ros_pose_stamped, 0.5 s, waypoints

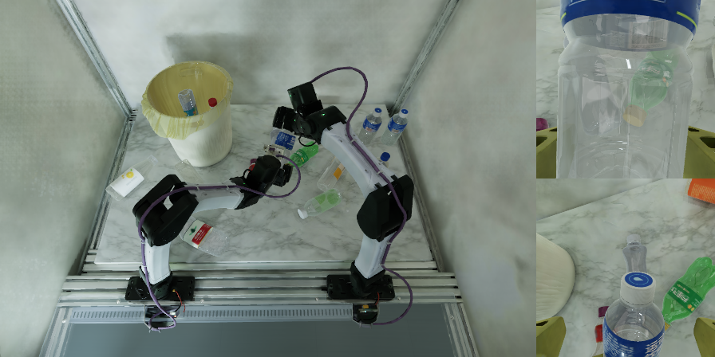R 447 -102 259, 65 16 -74, -10 -95 -29, 83. L 384 -59 129, 80 -38 -47, -39 -92 7, 61. Camera -168 -10 963, 51 -2 -86, -1 -100 1
right_pose: {position: {x: 0.4472, y: -0.1024, z: 0.2594}, orientation: {x: -0.929, y: 0.099, z: -0.336, w: 0.122}}
right_gripper: {position: 0.0826}
left_pose: {position: {x: 0.3841, y: -0.0586, z: 0.1292}, orientation: {x: 0.842, y: -0.154, z: 0.499, w: 0.134}}
left_gripper: {position: 0.0608}

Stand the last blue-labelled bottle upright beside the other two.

right_pose: {position: {x: 0.4468, y: -0.1040, z: 0.2612}, orientation: {x: -0.928, y: 0.098, z: -0.338, w: 0.121}}
right_gripper: {position: 0.0832}
left_pose: {position: {x: 0.3844, y: -0.0588, z: 0.1276}, orientation: {x: 0.841, y: -0.157, z: 0.499, w: 0.136}}
left_gripper: {position: 0.0204}
